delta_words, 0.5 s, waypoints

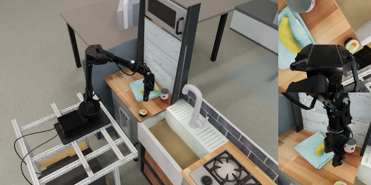R 32 880 888, 0 100 0, -8 0 -100, 49. Camera 945, 0 70 72, 100 0 0

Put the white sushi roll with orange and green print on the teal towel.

R left 19 down 16 near 72 cw 22 open 1
